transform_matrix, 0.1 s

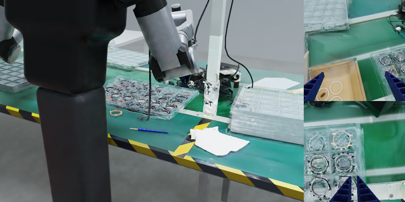R 428 -194 103, 42 -1 -91, -7 -100 -2, 11. L 441 325 226, 78 -20 -60, -25 -97 0, 103. Camera -707 -632 524, 82 43 -39, 47 -88 0
right matrix: 0.903 -0.066 0.424 0.428 -0.069 -0.998 -0.009 -0.194 0.424 -0.021 -0.905 0.103; gripper: 0.011
left matrix: 0.576 -0.253 0.777 0.441 -0.152 -0.967 -0.202 0.325 0.803 -0.002 -0.596 0.226; gripper: 0.103

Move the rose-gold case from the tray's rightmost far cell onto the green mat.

right matrix: 0.934 -0.104 0.343 0.461 -0.101 -0.995 -0.027 -0.193 0.343 -0.009 -0.939 0.092; gripper: 0.009
